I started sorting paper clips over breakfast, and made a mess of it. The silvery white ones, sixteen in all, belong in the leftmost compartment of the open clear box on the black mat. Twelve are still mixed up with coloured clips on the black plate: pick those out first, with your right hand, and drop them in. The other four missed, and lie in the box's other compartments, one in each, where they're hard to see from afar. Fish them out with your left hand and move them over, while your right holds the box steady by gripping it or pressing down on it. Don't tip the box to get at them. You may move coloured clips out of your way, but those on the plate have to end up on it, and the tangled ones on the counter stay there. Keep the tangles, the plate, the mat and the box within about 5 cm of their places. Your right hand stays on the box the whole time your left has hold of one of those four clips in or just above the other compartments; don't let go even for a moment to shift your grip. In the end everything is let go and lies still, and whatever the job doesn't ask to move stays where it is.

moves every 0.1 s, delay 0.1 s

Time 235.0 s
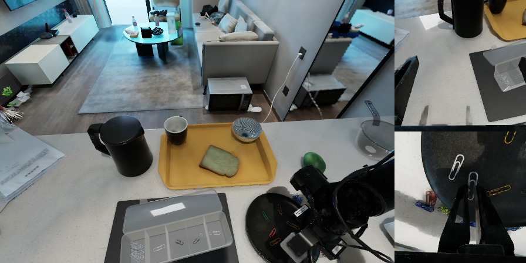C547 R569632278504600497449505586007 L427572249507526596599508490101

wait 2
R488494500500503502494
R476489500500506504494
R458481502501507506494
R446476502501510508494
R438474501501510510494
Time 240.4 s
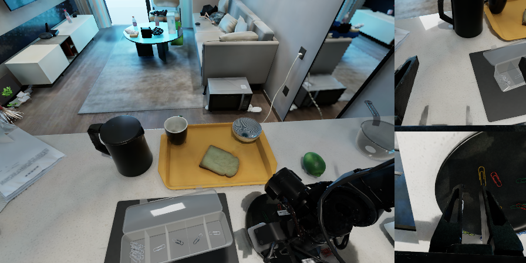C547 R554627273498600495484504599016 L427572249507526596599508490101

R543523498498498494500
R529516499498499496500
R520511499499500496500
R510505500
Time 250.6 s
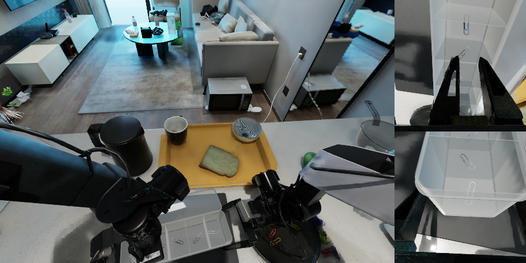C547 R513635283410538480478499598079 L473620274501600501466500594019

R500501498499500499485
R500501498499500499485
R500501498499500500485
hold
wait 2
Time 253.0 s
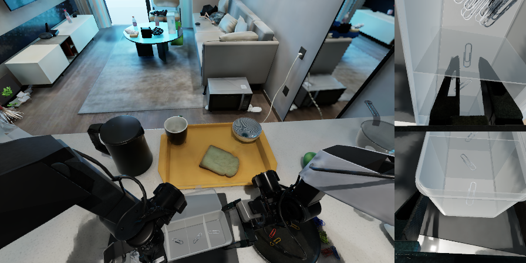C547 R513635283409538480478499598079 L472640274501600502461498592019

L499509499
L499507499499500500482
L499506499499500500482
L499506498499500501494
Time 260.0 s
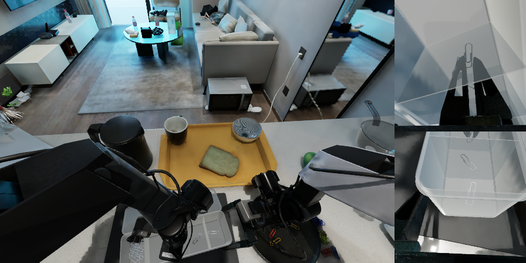C547 R513635283409537480478499598079 L485640278502600502516498599007

L498505499499500501494
L498505499
L498502499
L498498498
L498493498
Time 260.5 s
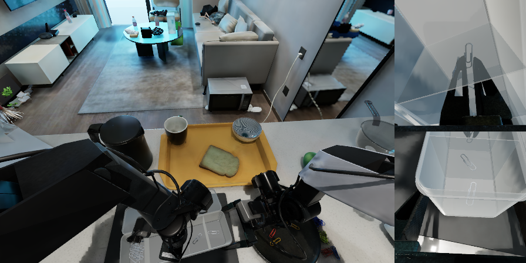C547 R513635283409537480478499598079 L485640278502600502516498599007

L498488498
L500481499
L502474502
L502481502
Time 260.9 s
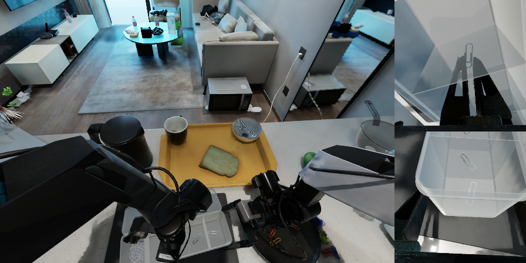C547 R513635283409537480478499598079 L484635276500600499517501599007

L502491502
L501497501
L501498500
L501498500
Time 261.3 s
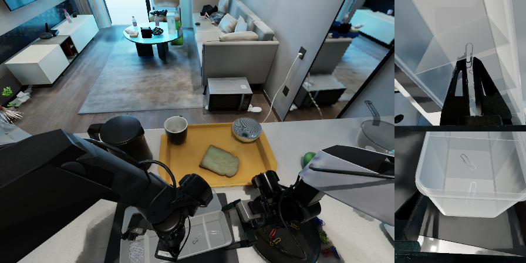C547 R513635283409537480478499598079 L484633277500600500517500599007

L501498500
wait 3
L500491500
L500481500
L496467500501498499495
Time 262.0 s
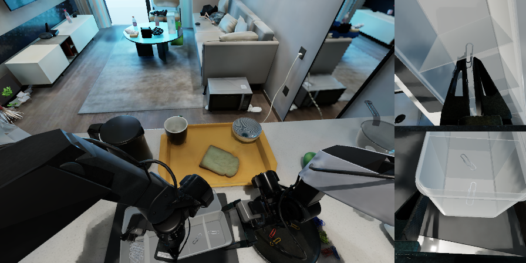C547 R513635283409537480478499598079 L484630276499600499517501599007

L490458499501496499495
L472470492501488499495
L459486487501480499495
L449499482499477501495
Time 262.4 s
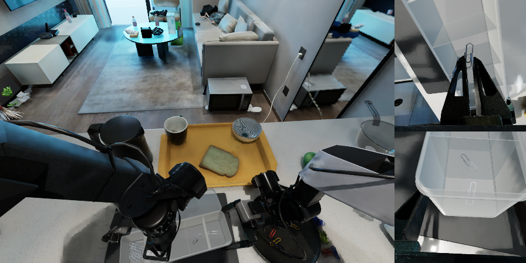C547 R512635283409537480478499598079 L476618274501600502500498600007

L449503482499477500495
L464516486500485500495
L476527491500492500495
L489532495499497500495
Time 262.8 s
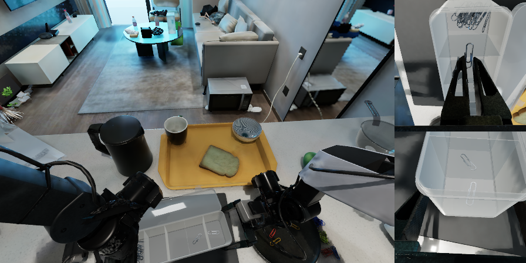C547 R512635283409537480478499598079 L462623270501600503478497597007

L494530495
L498521497
L499515498
L499508499499500500514
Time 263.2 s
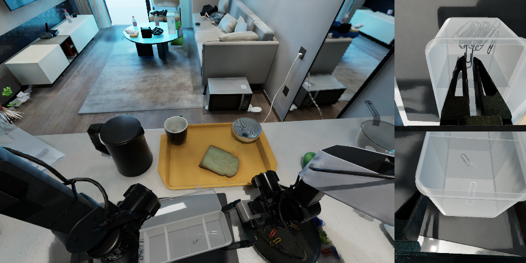C547 R512635283409537480478499598079 L460632270500600502477498597007

L499504499499500500514
L499501499500500500510
hold
hold
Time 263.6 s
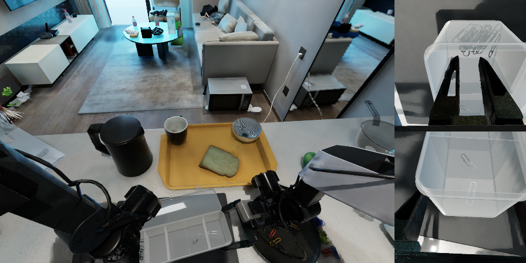C547 R512635283409537480478499598079 L460633269500600502477498597019

hold
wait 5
L500489500
L500478500
L512464505500499499500
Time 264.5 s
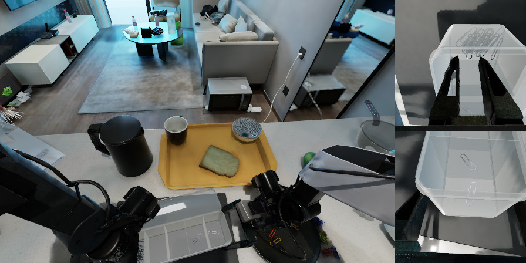C547 R512635283409537480478499598079 L459630267499600499477500597019

L525455511501498498500
L548469518502496498500
L564487521502493499500
L572500521501493500500
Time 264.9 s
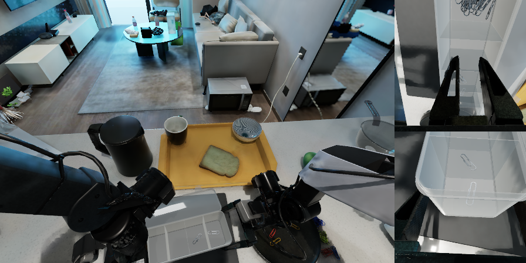C547 R512635283409537480478499598079 L474618274502600501468500595019

L571503518500494501500
L557516515501496500500
L541531511501498499500
L518538504
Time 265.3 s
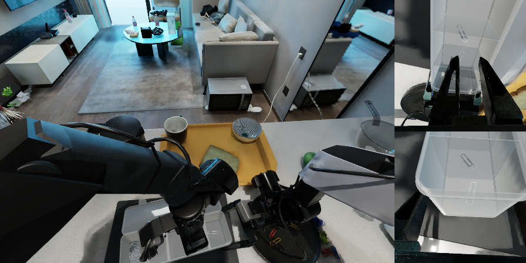C547 R512635283409537480478499598079 L497623279502600501462500592019

L506537501
L500526500
L499516500
L500508500
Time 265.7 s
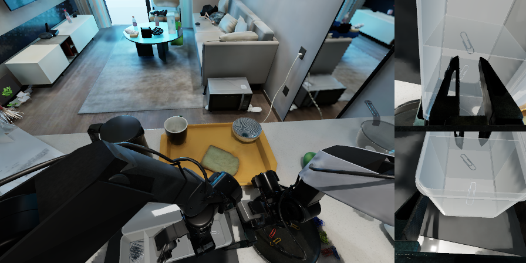C547 R512635283409537480478499598079 L499634280502600501460500592019

L500502501
hold
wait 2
L499507500
L498514500
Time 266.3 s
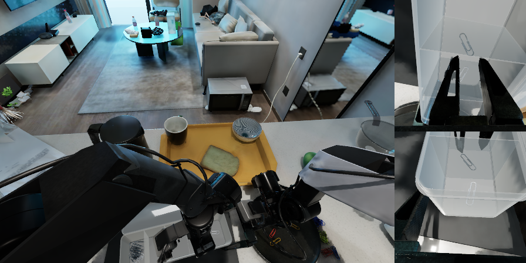C547 R512635283409537480478499598079 L499635280502600502460499592019

L497516498
L497515498
L499511499
L500509500
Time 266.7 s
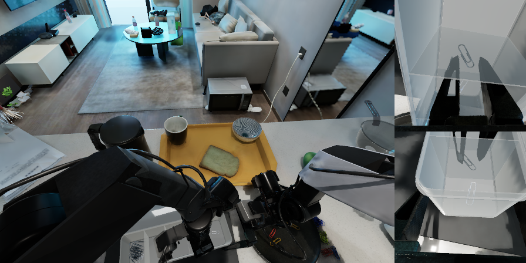C547 R512635283409537480478499598079 L498640280502600502460499592019

L499507499500499501481
L499506499500499501481
L499506497498500501494
L499506497498500501494
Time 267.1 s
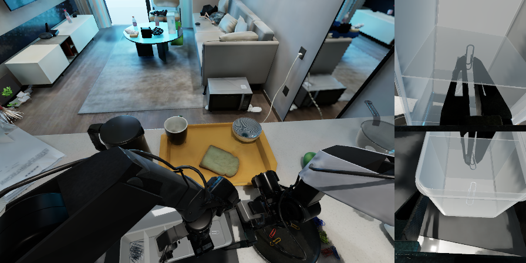C547 R512635283409537480478499598079 L498640281502600503460498592007

L499507496498500501494
L499506497499500500494
L499502497
L499499497
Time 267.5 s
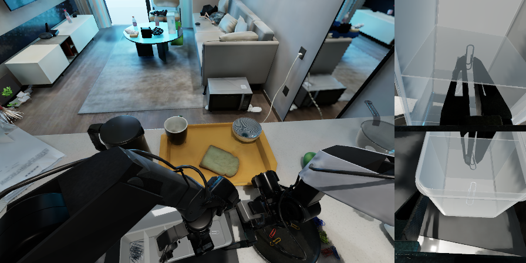C547 R512635283409537480478499598079 L498640281502600503460498592007

L499494497
L499488497
L499479498
L501473500
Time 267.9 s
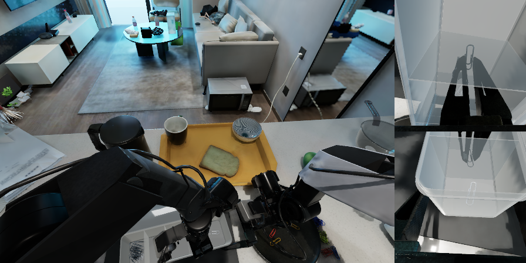C547 R512635283409537480478499598079 L497639279500600500461500592007

L503478502
L503489501
L502495501
L502496500
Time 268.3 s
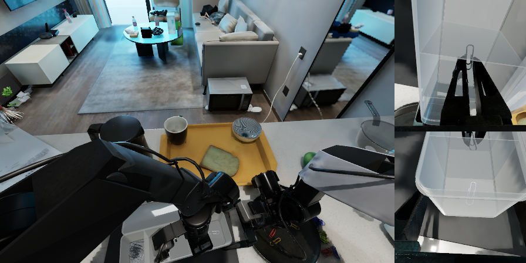C547 R512635283409537480478499598079 L497634280501600501461500592007

L502496500
L502496500
L502497500
L501498500
hold
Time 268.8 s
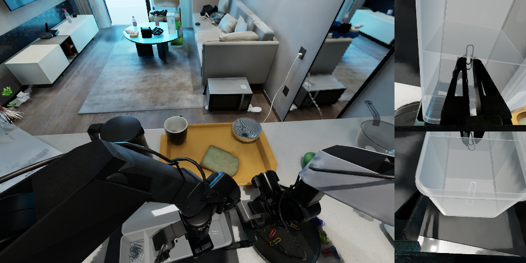C547 R512635283409537480478499598079 L498633279501600501461500592007

hold
L500489500
L500478500
L491463500501501500495
L481455499501502499495
L457469494501505499495
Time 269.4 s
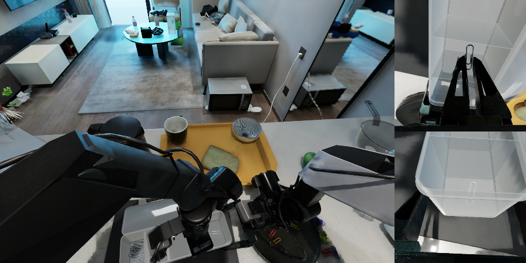C547 R512635283409537480478499598079 L495622279501600500461500592007

L438489489500508500495
L426500486499507501495
L427501485499507501495
L441514487500504501495
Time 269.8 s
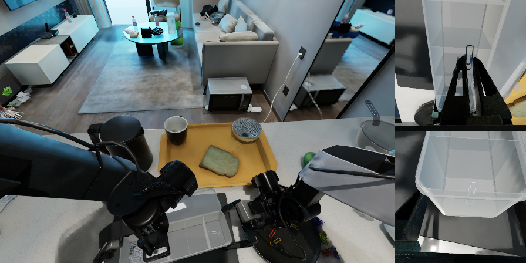C547 R512635283409537480478499598079 L470619274500600500475500597007

L456525492501501500495
L477532494
L489532495
L498524497
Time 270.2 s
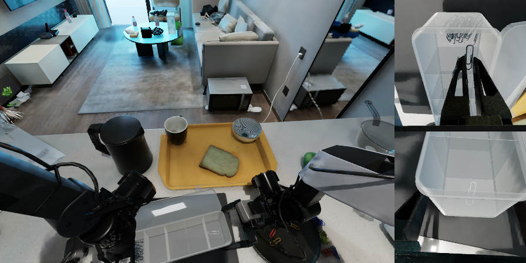C547 R512635283409537480478499598079 L459628274501600503476497597007

L498517497
L498509499499500500514
L498504500499500500513
L498502500500500500509
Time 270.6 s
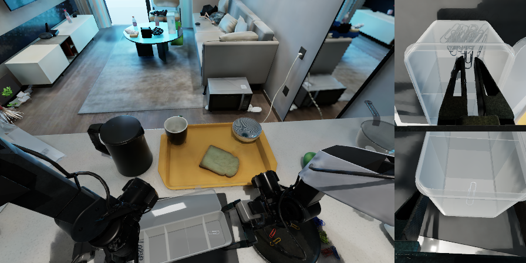C547 R512635283409537480478499598079 L459633273501600502476499597018

hold
hold
hold
hold
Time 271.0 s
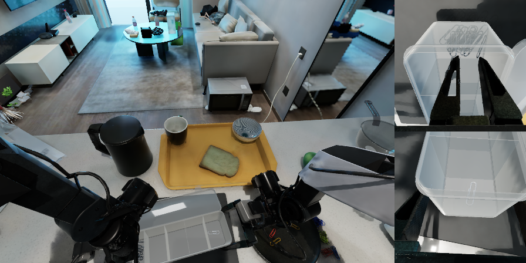C547 R512635283409537480478499598079 L459633273501600502476498597018

hold
hold
hold
L500489499
L500478499
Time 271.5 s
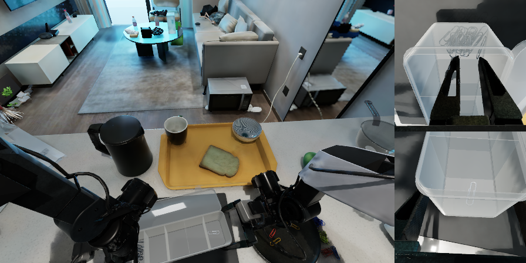C547 R512635283409537480478499598079 L458633272500600501476499597018

L511464503500501500500
L523454509
L547468515502505499500
L563486517502507499500
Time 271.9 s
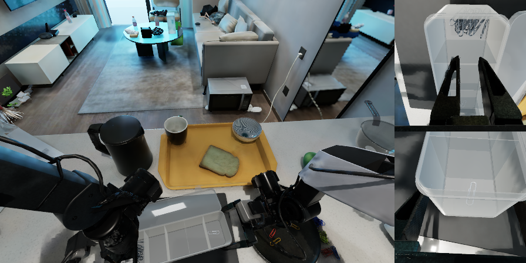C547 R512635283409537480478499598079 L466619274500600500478500598018

L572499516501509499500
L571502513500509500500
L571500515501508500500
L572500516501507500500
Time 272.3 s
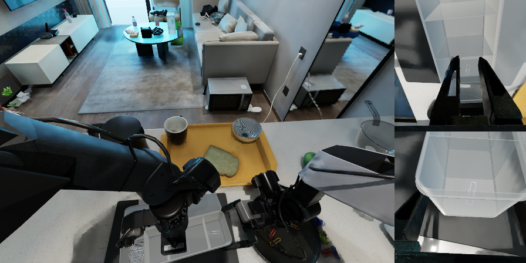C547 R512635283409537480478499598079 L493618279500600500489500599018

L556516512501505499500
L539532508501503499500
L516537502
L505535499
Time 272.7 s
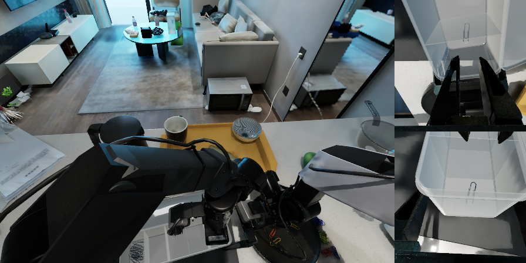C547 R512635283409537480478499598079 L510628282501600500494500600018

L501524501
L499515501
L499507501
hold
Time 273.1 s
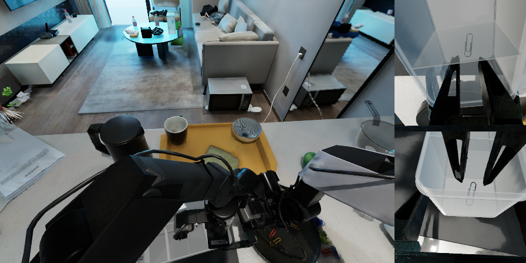C547 R512635283409537480478499598079 L510635283502600501493499600018

hold
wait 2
L500506501501501497500
L500513501501501494500
L497513500500500497500
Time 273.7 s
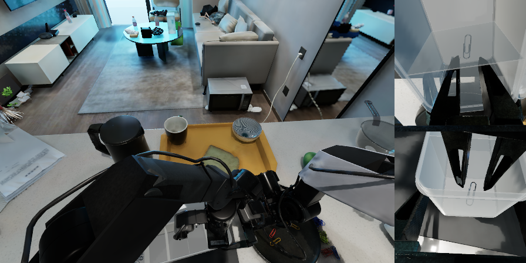C547 R512635283409537480478499598079 L510638283505600502495499600018

L497510500
L500508500
L500508501
L499506500499500500482
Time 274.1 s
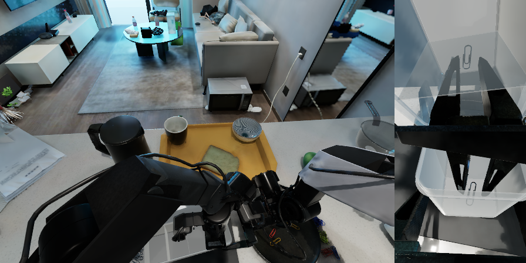C547 R512635283409537480478499598079 L510640284506600502494498600018

L499505499499500500482
L498505499499500501494
L498505498499500501495
L497505498499500501495
L497501498
L498498499
L498492499
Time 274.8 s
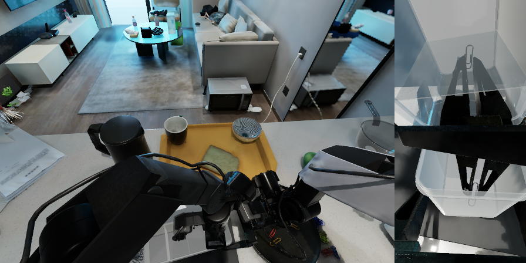C547 R512635283409537480478499598079 L510640284507600502494498600007

L499487499
L500478500
L501472500
L501476501
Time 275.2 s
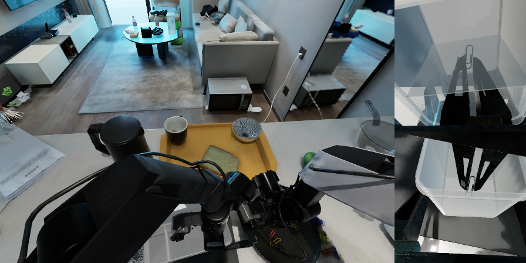C547 R512635283409537480478499598079 L509637282505600499495501600007

L501486502
L502493501
L502494501
L502494501
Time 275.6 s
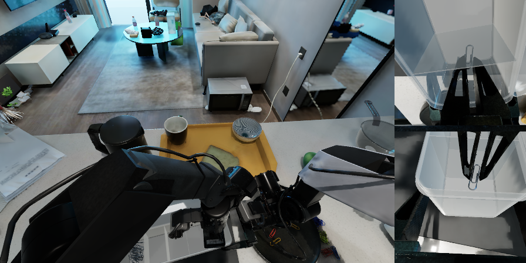C547 R512635283409537480478499598079 L509634283506600500495501600007

L502494501
L502495501
L502497500
L501498501
hold
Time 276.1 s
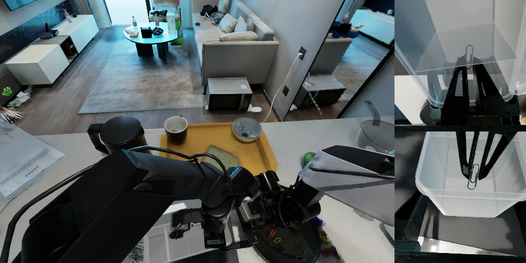C547 R512635283409537480478499598079 L509633283506600500495500600007

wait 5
L500489500
L500479500
L492465498501499500495
L481457495501498500495
L458471488500496501495
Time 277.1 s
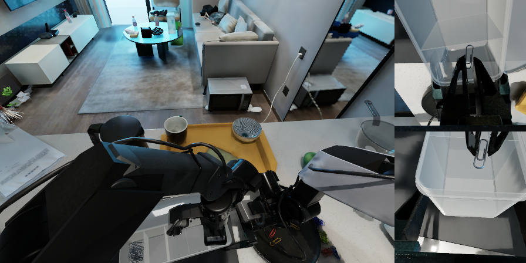C547 R512635283409537480478499598079 L506621283506600501494499600007

L441490483499494502495
L429501480498493503495
L428503480498493503495
L430502479499493503495
